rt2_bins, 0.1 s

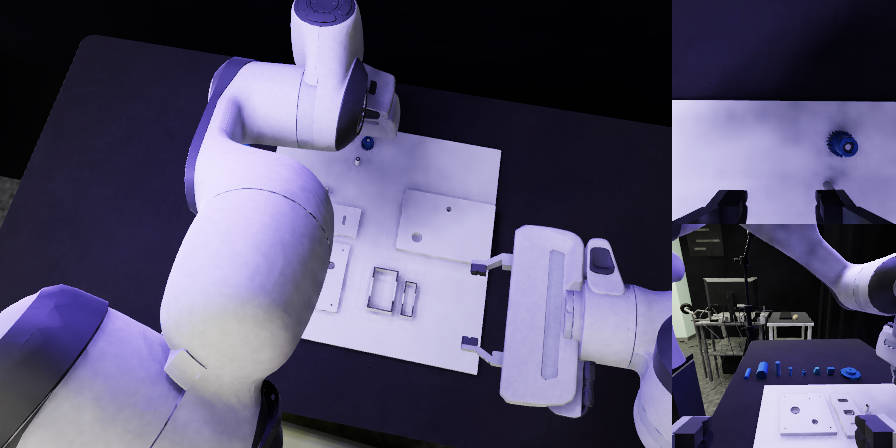R 449 -185 210, -1 95 -31, 100 2 0, 77. L 712 44 70, 1 -4 -100, 3 -100 4, 37. Camera 305 -50 807, 33 7 -94, 22 -98 0

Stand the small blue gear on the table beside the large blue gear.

0 128 128 128 128 128 128 0 132 118 127 128 128 128 124
